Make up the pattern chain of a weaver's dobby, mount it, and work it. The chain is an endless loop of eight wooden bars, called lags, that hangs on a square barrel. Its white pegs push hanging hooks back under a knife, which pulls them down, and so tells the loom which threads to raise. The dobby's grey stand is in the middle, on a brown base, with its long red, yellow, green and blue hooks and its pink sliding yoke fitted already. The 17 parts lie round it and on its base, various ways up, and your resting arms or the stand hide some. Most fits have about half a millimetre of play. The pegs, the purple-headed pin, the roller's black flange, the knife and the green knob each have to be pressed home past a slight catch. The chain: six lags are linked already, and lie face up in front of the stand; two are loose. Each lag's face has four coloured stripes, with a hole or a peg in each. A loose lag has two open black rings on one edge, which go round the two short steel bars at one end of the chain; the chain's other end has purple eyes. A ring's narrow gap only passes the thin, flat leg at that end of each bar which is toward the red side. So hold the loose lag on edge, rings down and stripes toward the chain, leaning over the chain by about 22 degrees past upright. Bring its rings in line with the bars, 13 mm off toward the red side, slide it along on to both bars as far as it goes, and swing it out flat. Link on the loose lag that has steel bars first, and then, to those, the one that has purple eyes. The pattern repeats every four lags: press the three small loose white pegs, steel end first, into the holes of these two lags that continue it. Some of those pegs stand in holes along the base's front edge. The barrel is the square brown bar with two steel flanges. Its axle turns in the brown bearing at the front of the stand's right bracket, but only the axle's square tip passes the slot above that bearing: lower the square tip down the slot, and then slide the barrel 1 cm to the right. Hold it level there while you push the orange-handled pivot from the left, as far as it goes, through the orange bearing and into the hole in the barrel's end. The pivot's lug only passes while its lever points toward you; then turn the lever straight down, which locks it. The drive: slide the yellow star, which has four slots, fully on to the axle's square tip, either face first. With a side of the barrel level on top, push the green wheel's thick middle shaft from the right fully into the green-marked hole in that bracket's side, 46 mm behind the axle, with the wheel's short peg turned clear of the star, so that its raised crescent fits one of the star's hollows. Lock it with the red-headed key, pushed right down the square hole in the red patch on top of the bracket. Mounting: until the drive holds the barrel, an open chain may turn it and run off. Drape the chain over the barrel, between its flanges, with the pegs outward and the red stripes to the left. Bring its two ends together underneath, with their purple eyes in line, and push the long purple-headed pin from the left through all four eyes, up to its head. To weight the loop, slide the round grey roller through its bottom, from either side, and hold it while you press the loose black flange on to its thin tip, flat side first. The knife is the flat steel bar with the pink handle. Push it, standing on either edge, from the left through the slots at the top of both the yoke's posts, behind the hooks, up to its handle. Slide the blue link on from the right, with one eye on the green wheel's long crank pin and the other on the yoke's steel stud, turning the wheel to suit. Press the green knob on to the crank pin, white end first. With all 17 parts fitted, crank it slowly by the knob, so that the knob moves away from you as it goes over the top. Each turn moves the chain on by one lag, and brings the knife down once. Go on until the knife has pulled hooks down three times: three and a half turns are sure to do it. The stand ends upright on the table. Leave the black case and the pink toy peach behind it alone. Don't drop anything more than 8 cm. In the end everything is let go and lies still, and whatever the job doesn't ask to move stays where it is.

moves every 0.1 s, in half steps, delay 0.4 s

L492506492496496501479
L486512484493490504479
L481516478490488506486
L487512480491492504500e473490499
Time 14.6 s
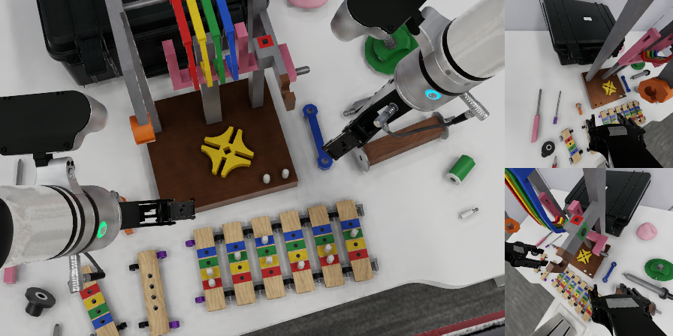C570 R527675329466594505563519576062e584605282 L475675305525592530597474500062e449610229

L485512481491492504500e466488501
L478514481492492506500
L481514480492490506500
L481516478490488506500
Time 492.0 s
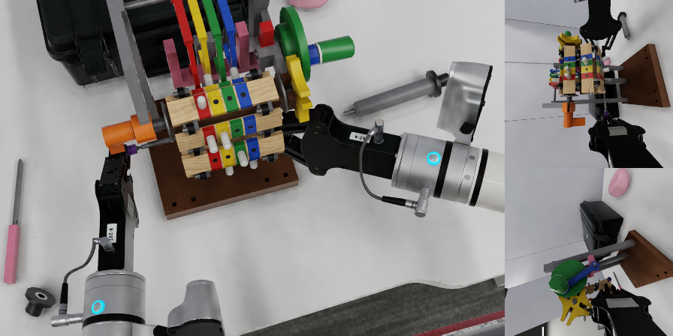C570 R502663326406516529508596472009e594609270 L465666320492517598505598483009e449611212

L506502502
L508502502
L508502502
L508502502
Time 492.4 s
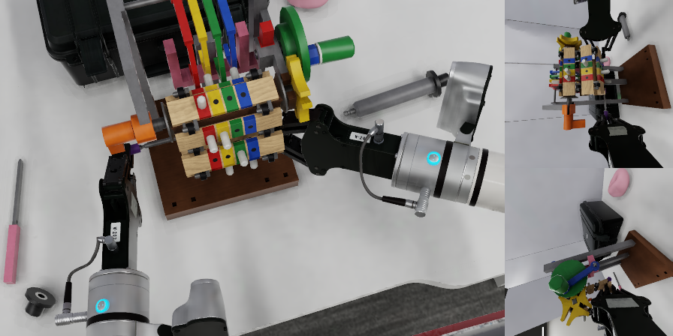C570 R502663326406516529508596472009e594609270 L466666320492517598505598483009e450611212

L510502503
L510502503
L506502500
L506502502
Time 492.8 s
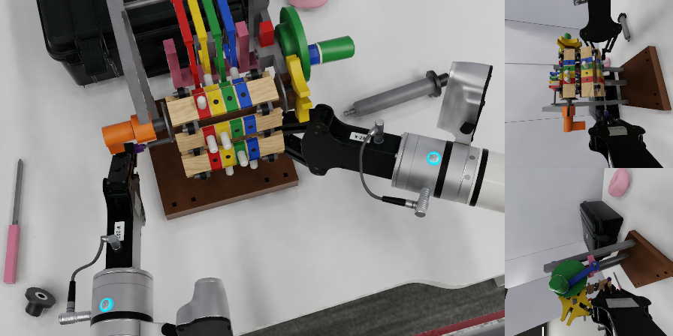C570 R502663326406516529508596472009e594609270 L467666320492517598505598483009e450611212

L508502502
L508502502
L508502502
L508502502
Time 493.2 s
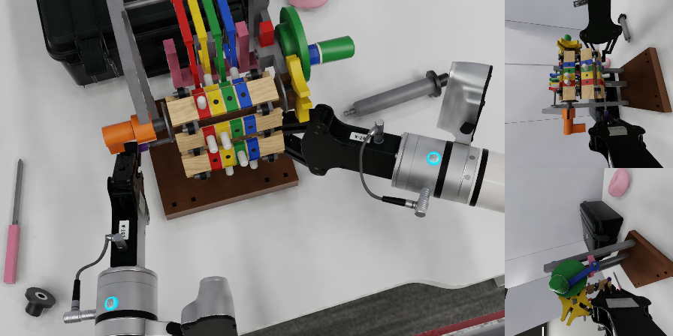C570 R502663326406516529508596472009e594609270 L468666321492517598505598483009e451612213

L510502503
L508502502
L506502502
L506502502
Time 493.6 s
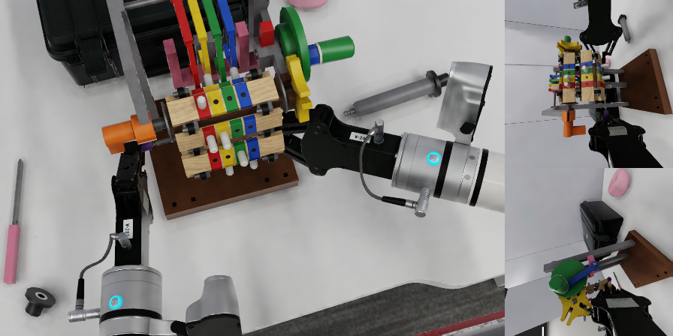C570 R502663326406516529508596472009e594609270 L469666321492517598505598483009e452612213

L508502502
L510502503
L508502502e501500511
L508502502e501500511
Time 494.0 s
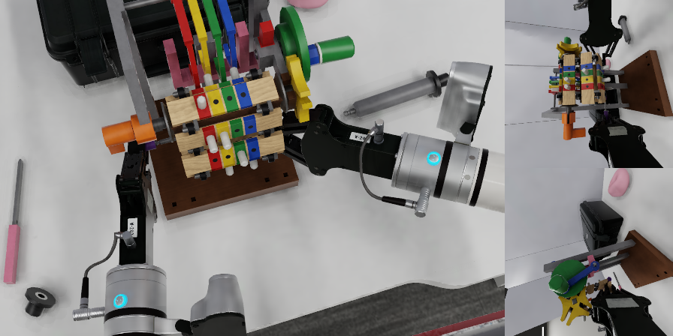C570 R502663326406516529508596472009e594609270 L470666321492517598505598483009e453612213

L506502500
L506502500
L508502502
L510502503
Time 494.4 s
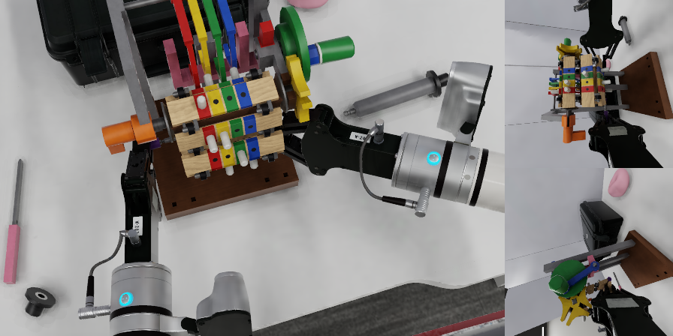C570 R502663326406516529508596472009e594609270 L471666322492517598505598483009e453612214

L508502502
L508502502
L506502502501502498492
L506502502501504498492
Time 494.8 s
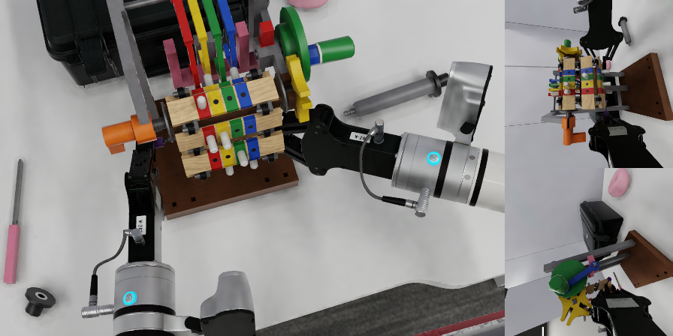C570 R502663326406516529508596472009e594609270 L472666322492517598505598483009e453612215

L504502501
L504500501499502504492
L504500499499498504492
L504502499498494499492
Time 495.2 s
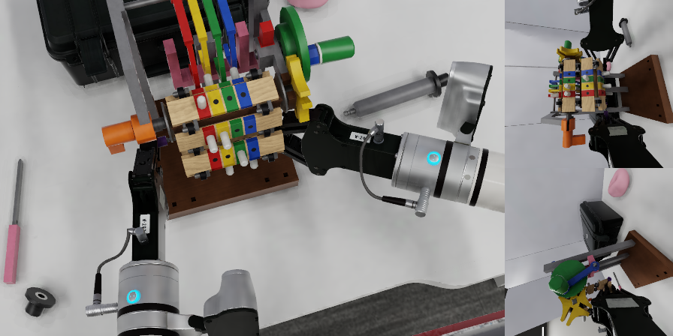C570 R502663326406516529508596472009e594609270 L473666322493517598505598484009e454613215

L505502497499494498492
L504502499501496496492
L504502499
L504504501501502496492
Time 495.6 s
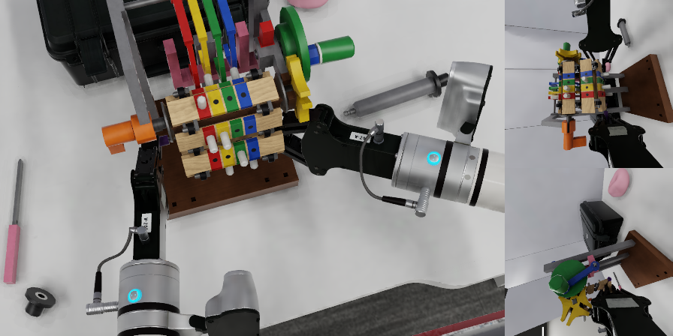C570 R502663326406516529508596472009e594609270 L473666323492517598503599483009e454613215

L504502501499506498492
L505500504499508502492
L506502502
L508502500499500502492
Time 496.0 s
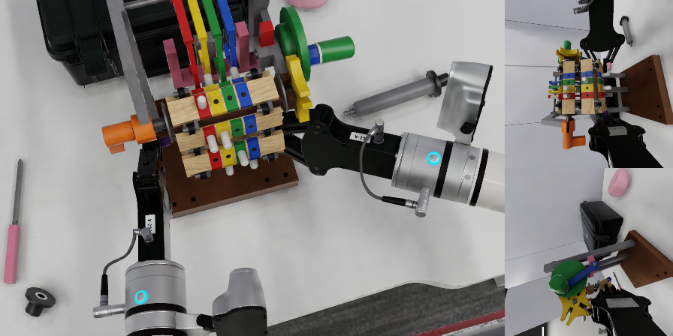C570 R502663326406516529508596472009e594609270 L473666322490516598506599484009e456613215

L508502500
L506502500499498498492
L504502501
L504502501
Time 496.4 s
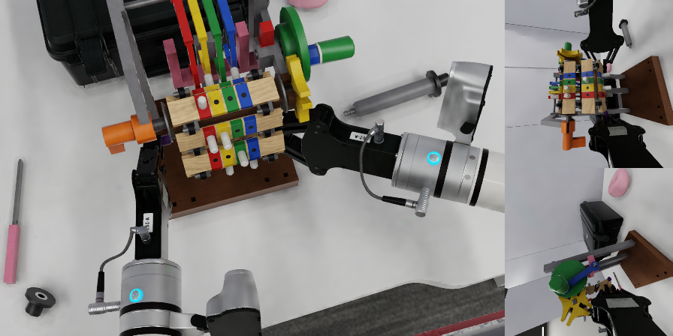C570 R502663326406516529508596472009e594609270 L474666323493516598505599484009e454613216

L504502501498502499492
L506502502
L504502499499498502492
L504502499
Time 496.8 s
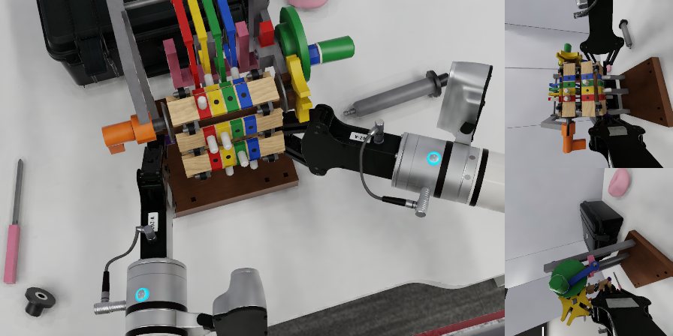C570 R502663326406516529508596472009e594609270 L475666323492517598505599484009e455613216

L504502499501496498492
L506502500
L508502502499502498492
L508502502e494498507
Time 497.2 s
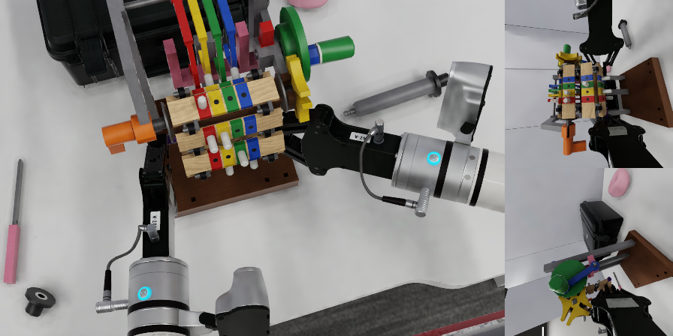C570 R502663326406516529508596472009e594609270 L475666323492517598504599484009e456613216

L508502502
L508502502
L510502501
L510502501
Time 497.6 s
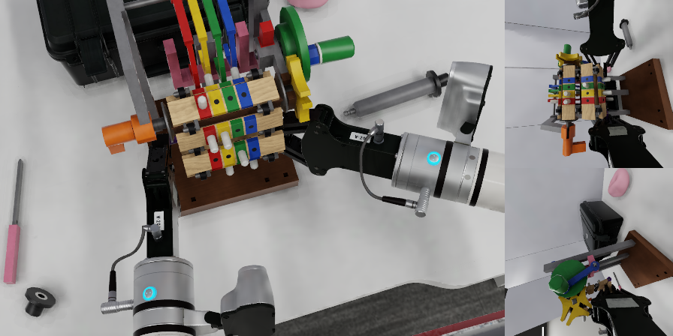C570 R502663326406516529508596472009e594609270 L476666323491517598505599484009e457613216

L512502501
L512502501
L510502501
L508502500
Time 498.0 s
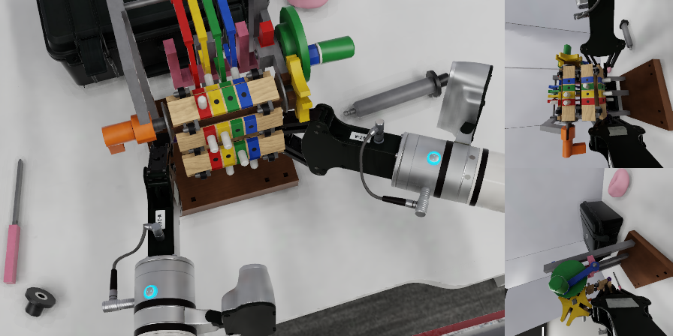C570 R502663326406516529508596472009e594609270 L476666324491517598505598484009e457613217

L508502500
L508500500
L508500500
L506502500
L506502500
R500498500500500500514 L504500501
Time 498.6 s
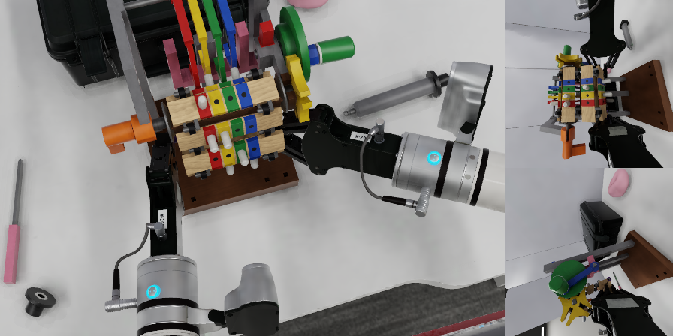C570 R502663326406516529508596472009e594609270 L477666324491517598505598483009e457613217

R500498500500500500513 L500500500500500500492
R501500498500500500511 L500500500500500500514
R504508501 L498500499500498500508
R504506501 L498498499500498500506
R505506504
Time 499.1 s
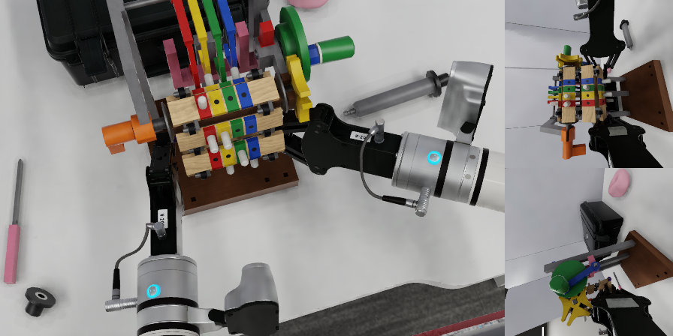C570 R502662326406515529507596473015e594609270 L477666324491517598505598483009e457613217

R505506504 L494500500
R505506504 L494500500
R516504500 L494500498
R528502497 L496502499
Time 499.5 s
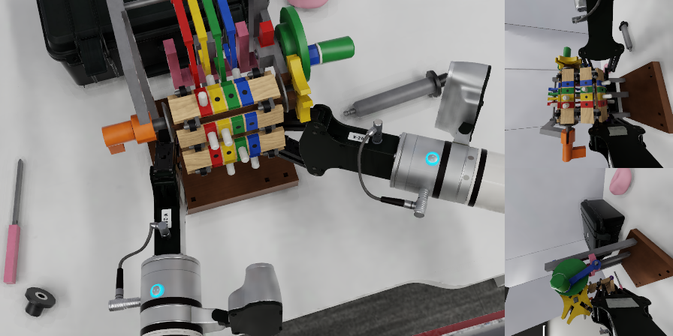C570 R502662325405515529507596473021e594609270 L478666324492517598505598483018e458613217

R537504496 L496500499
R537504494 L496500501
R537504494 L496500501
R530506496 L494500498
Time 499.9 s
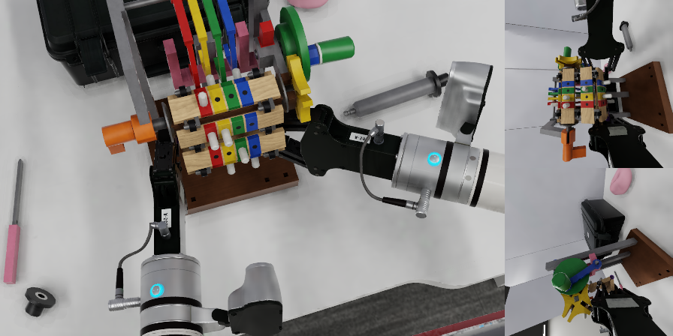C570 R503662325405515529507596473021e595609269 L478666324492517598505598483018e458613217

R531508500502502494506 L485500496
R534508499504500493506 L473498494
R539510501507500491500 L465500490
R540510499507500490500 L465502490
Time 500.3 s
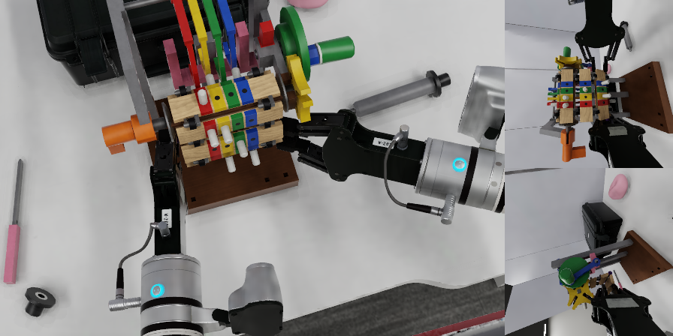C570 R508660323405514529506596473021e600609267 L478666324492517598505598483018e457613217

R538508498507500491500 L467502491
R533512501504502493500 L475500493
R526514505510500488500 L476498491500496494519
R522514510515498485500 L472498490499492487519
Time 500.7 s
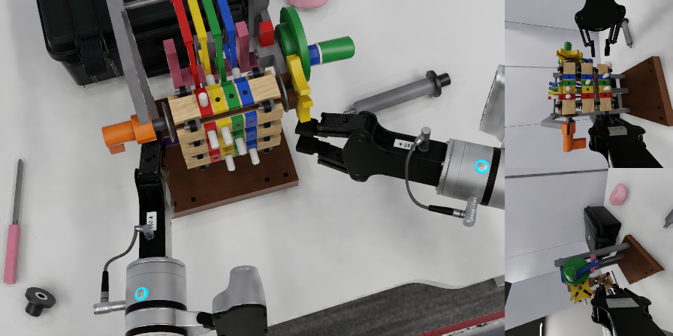C570 R513660322406516529510597477026e604608265 L473666323491517598505598483018e455613216

R523516513517498484500 L465500490500490485513
R521518512515500485500 L467500491499492487500
R525518515519498483500 L471498492497486481500
R531522517525498476500 L475496493497482472500
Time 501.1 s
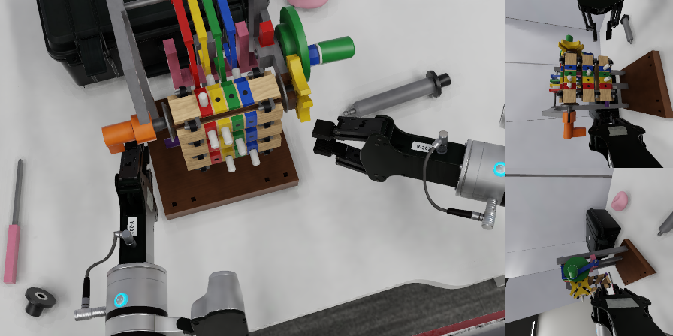C570 R517660322406519528515597483026e608606264 L469666321491517598508598483029e452612214

R525518515519500483500 L485496496498486479500
R525518513519498483500 L485498496498486479500
R529520516525496478500 L481498495497482472500
R525516515518498482500 L485498496498486479500
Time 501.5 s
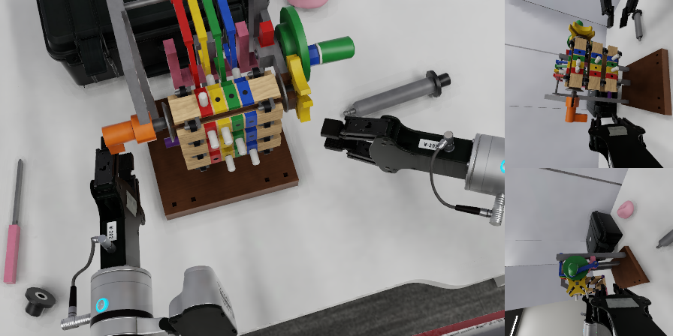C570 R520662324408525529525597497026e610605264 L464665320485520597522596484036e450611212

R527518516518498482500 L487498494498486477500
R530520519523494477500 L483498493498482470500
R527516516518496482500 L485496496500486479500
R527516516520496481500 L485496496498486479500
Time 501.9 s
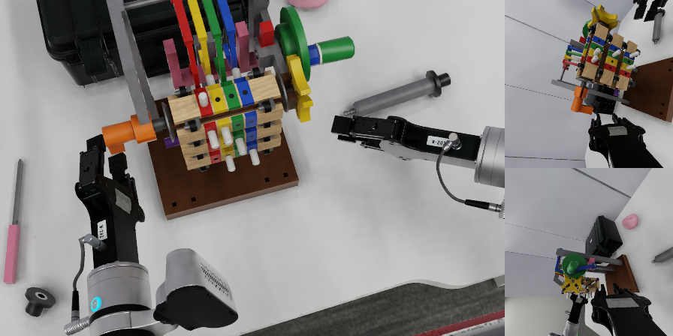C570 R524664326410531531536592513026e613604263 L461665319480524595539591485036e451611209

R526516518525492478500 L483498493497482472500e495498495
R525516515518494482500 L485498494498486477500e491498502
R526516518518494482500 L485498494498486479500
R528516518523492477500 L481496495497482472500
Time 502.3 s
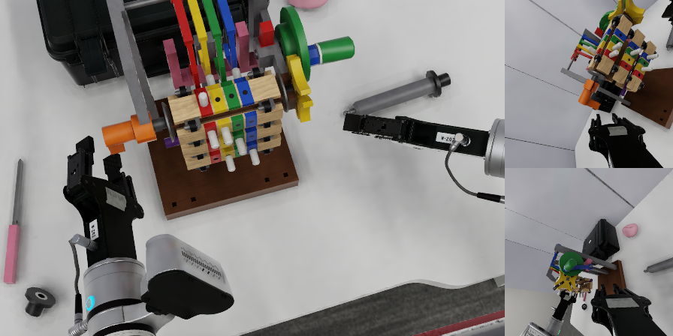C570 R527667329413537532546585528026e615603264 L459664318475529592554583488036e452611207

R524514517518496482500 L485496496500486479500
R525514515518494480500 L487498494500486479500
R529518516523490477500 L485500494497482472500e491498502
R527514516518492482500 L487498496498486477500e486498506
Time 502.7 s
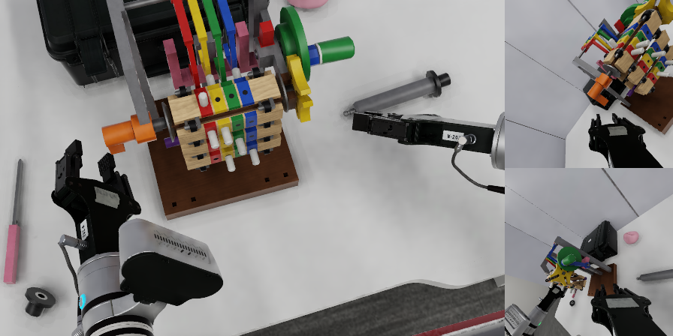C570 R531669331415543532553573542026e617601265 L457664317472535589569572493036e451611206

R524514517516492482500 L483498493498486479500
R528516520521490477500 L482500491497480474500
R524512517518492482500 L483500493497484481500
R524512517518490482500 L488502492498484479500e494500507
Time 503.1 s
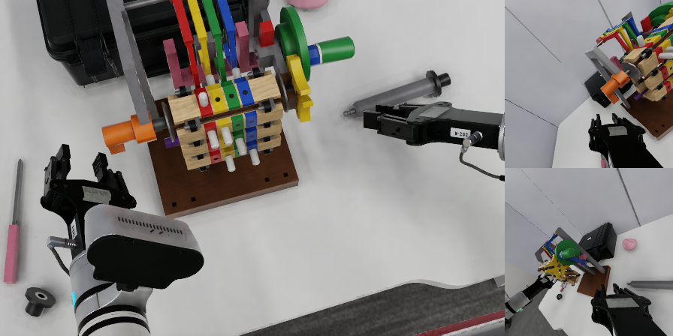C570 R534671333419548533558559555026e618600265 L455663317469541586581559501036e452611205

R528514518521486477500 L485504487497478474500e491500510
R524512517516490482500 L484502491499484483500
R524512517518490482500 L486502492497484481500
R528514520521488477500 L484506489497478474500
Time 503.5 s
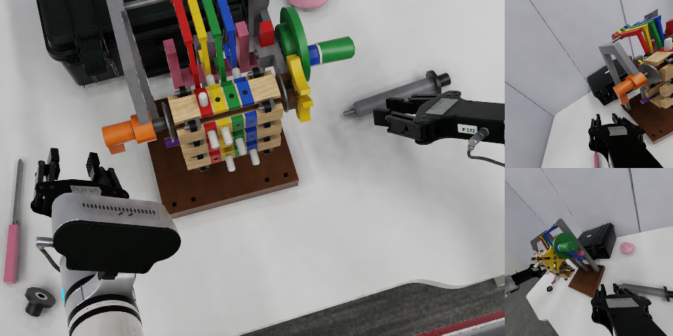C570 R538673335423554534560545566026e620598267 L453663316468548582589546508036e451611205

R524512517516492482500 L486504490497482481500
R524510519516490482500 L489504489497484481500e485498515
R528514518521484477500 L485506487496478476500e481496517
R524508519518488482500 L486502492497484482500
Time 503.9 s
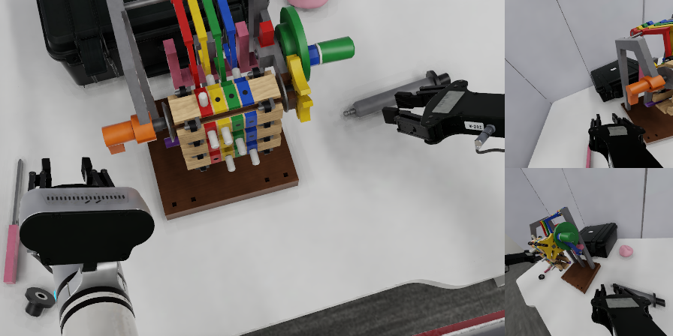C570 R541675338427559534558528576026e621597269 L451664314466554577593532519036e450611206

R524510517516488482500 L488502492497484481500
R528512520519484478500 L485506487496480476500
R524508519516488482500 L486504490497484482500
R526510520514488481500 L490504491497482481500e479494515
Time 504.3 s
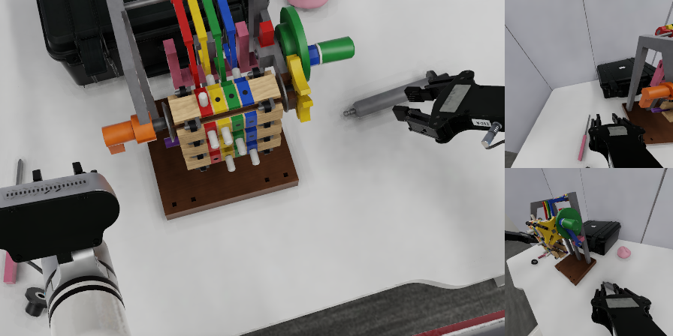C570 R545677340432564534553512584026e622595272 L449665312466561571594518530036e449611208

R528512520517482478500 L488504490497478474500e474492518
R525508522513486483500e497496510 L486502492499486483500
R526508520514488481500 L488502490499484481500
R526512518517484478500 L487506486497478474500
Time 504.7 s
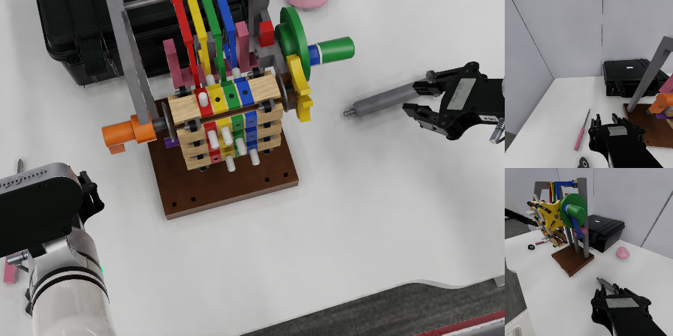C570 R548679342436569534545497589026e622593274 L448666310467568566591505540036e449611209

R522508517515486483500 L486504490497482481500e482494512
R525506524515486483500 L491506489497482482500e480492513
R527512522515482477500 L489508487496480478500
R522508519511486482500 L489506489497484482500
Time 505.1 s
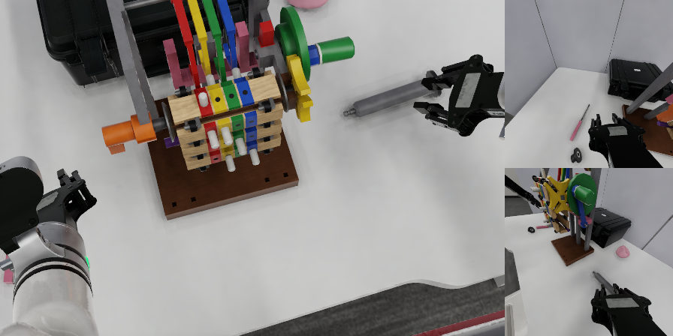C570 R552681344442574534532483593026e622591277 L446666309470573561585492551036e446610211

R523506521513484483500 L489506487497482482500
R529510523514480479500 L492510483496476478500
R524506519511484482500 L493508488496480484500
R524506519511484482500 L494510486497480482500e486494504
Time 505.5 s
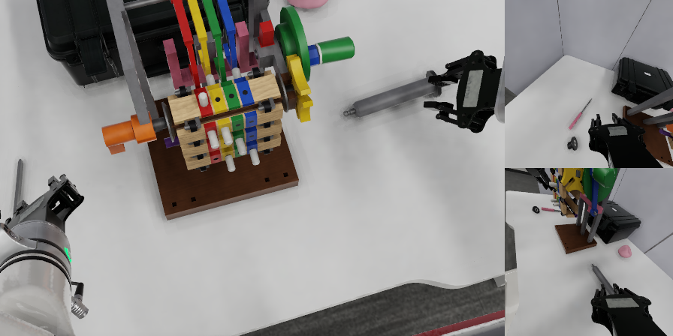C570 R555683346447578533518472594026e622589280 L445668307474579556576481562036e444609213

R528510520512478479500 L493514481496476478500e483492501
R524506519511484484500 L488510484496484486500
R521506521511484482500 L492510485496482484500
R528510520513480477500 L491514481496474478500
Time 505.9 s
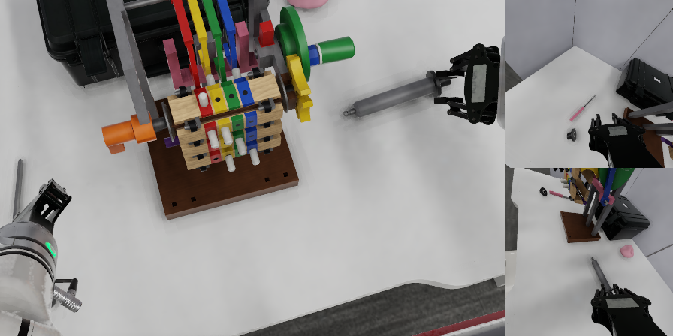C570 R558685349452581533502463593026e621588283 L444669305477583551564473572036e444609213

R523504523511484482500 L492512483496480484500
R521502522510486486500 L495512482497480482500e488494497
R524506519511484484500 L493514479496474476500e485492496
R517504513508490488500 L486516477495470474500
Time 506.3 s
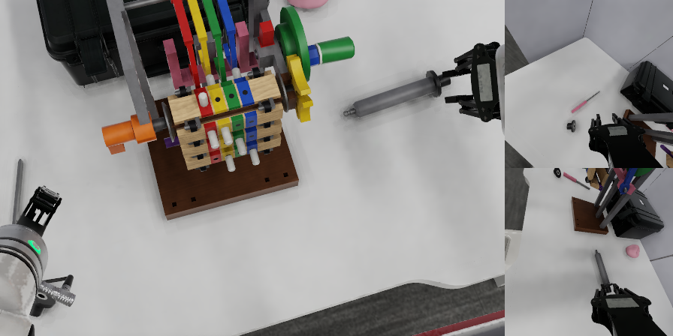C570 R562687351458585532483458589026e620586286 L442671302481587547549467581036e442608213

R509500511504498495500 L489516478495470474500
R504496509 L488516476495468474500
R504498509 L491516474495468474500
R506498508 L492518475495468474500
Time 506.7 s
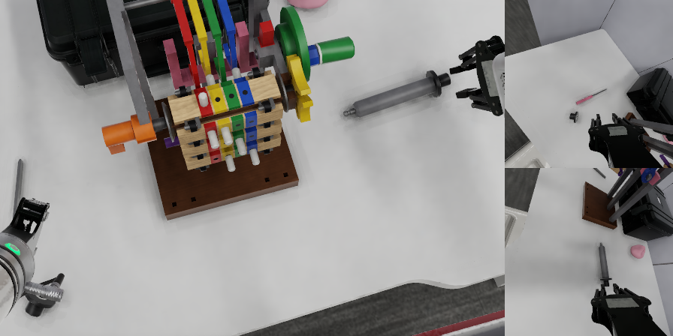C570 R565689353464587533469456584026e618585289 L442674299488590542529463588036e442608213

R506498508 L492518475496468472500e491494487
R505498505 L492518475496468472500e490494485
R505498505 L486516475496468476500
R506498508 L489518478496468476500
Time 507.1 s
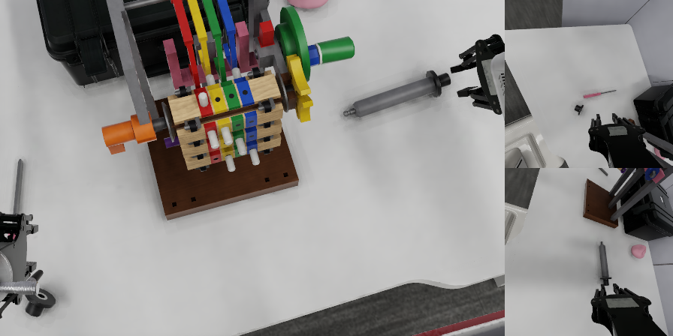C570 R565689353465587533468455584026e618585289 L440677295496592538502462593036e442608211

R506498508 L491518479497468474500
R507498506 L493516479497468474500
R507498506 L493516479498468479500
R506498508 L496510484498478485500
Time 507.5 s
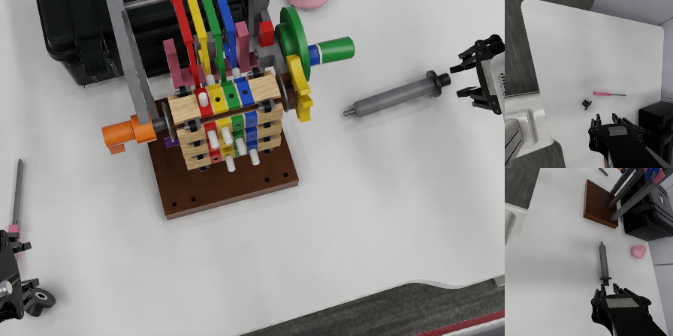C570 R565689353464587533468455584026e618585289 L439680291505593536475467591036e441608209

R506500508 L496510484498482485500e494496490
R507500506 L494510486499480483500
R505498505 L490512483498478485500
R504498507 L492510485497480487500
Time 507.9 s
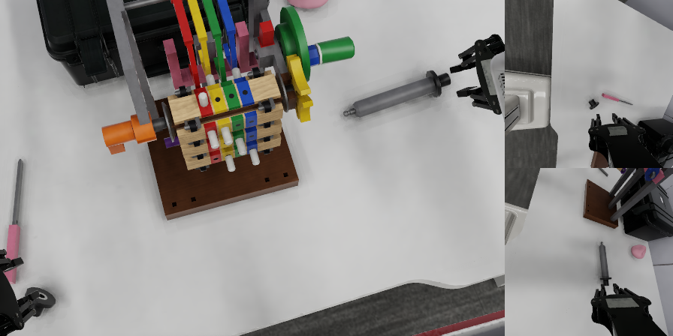C570 R565689353464587533468455584026e618585289 L437683287513592536452474584036e443608207

R506498508 L496510486497482487500
R506498508 L497508489497482487500
R507498506 L496506491499484487500
R507498506 L498504493500490492500
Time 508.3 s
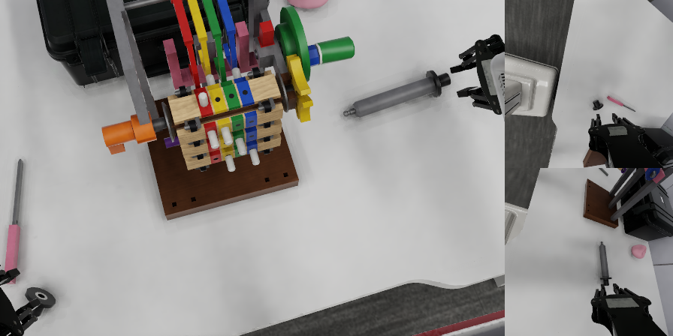C570 R565689353465588533468456584026e618585289 L437685285517591537439480577036e443607205

R506498508 L496506493498490493500
R506498508 L498506493498490491500
R507498506 L498504493498490491500
R507498506 L498504493500490494500
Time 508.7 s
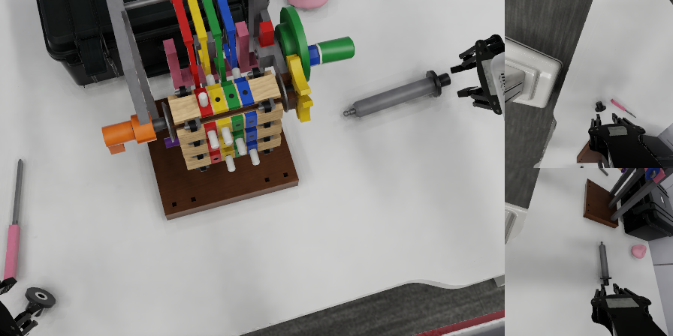C570 R565689353465588533468456584026e618585289 L436686283521590539430486570036e443608204

R506498508 L496504493500490494500
R506498508 L498504493500490494500
R507498506 L498504493500492494500
R507498506 L498504493500492494500e493496494
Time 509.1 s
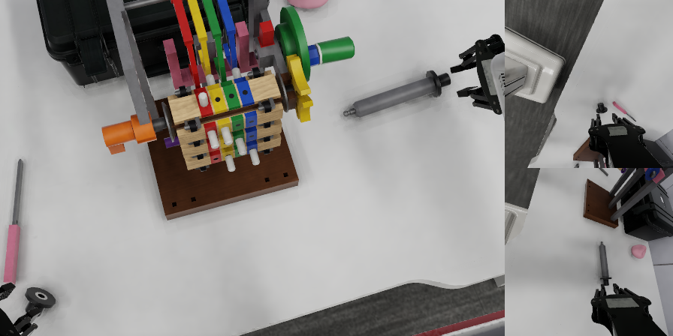C570 R565689353464587533468455584026e618585289 L436687282523589539425490566036e443608204

R506498508 L497502495498492493500
R506500508 L496502493497492495500
R507500506 L496504493499492496500
R505498505 L496504493500492494500
